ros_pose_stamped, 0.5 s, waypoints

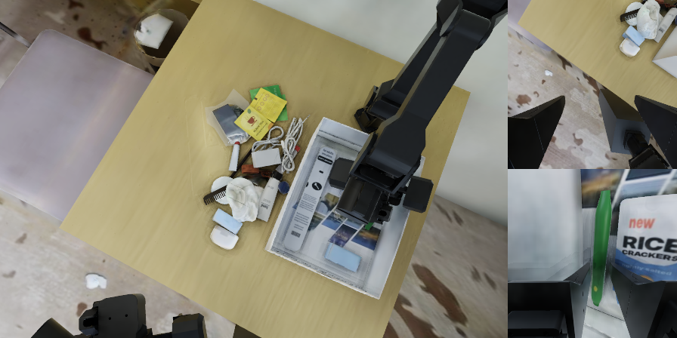R -62 -147 71, -41 0 -91, 91 2 -41, 23. L 235 239 223, 13 -20 -97, -83 -56 0, 86. Camera 140 68 774, 9 -21 -97, -91 -41 0
right_pose: {position: {x: -0.0618, y: -0.1470, z: 0.0708}, orientation: {x: -0.685, y: -0.698, z: 0.146, w: 0.147}}
right_gripper: {position: 0.0226}
left_pose: {position: {x: 0.2350, y: 0.2390, z: 0.2227}, orientation: {x: 0.876, y: -0.467, z: 0.107, w: 0.059}}
left_gripper: {position: 0.0858}

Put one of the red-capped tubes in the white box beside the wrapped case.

right_pose: {position: {x: -0.0478, y: -0.1429, z: 0.1137}, orientation: {x: -0.684, y: -0.701, z: 0.140, w: 0.144}}
right_gripper: {position: 0.0232}
left_gripper: {position: 0.0860}
